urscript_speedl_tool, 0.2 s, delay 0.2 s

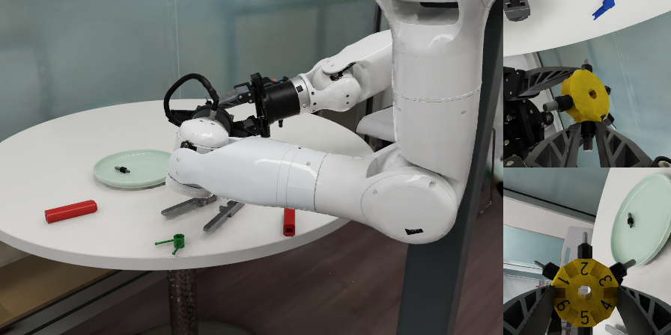R -67 331 1022, -95 21 -25, 13 94 31, 52. L -66 307 987, 5 4 100, -96 -27 5, 12. Camera 465, 0 39 92, 100 0 0

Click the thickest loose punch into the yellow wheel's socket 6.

speedl(in_tool([-0.003, -0.005, 0.002, 0.00, 0.00, 0.00]), a=5) # right
rq_move(228) # right
speedl(in_tool([0.000, 0.000, 0.002, -0.01, -0.01, 0.02]), a=5) # left
rq_move(192) # left
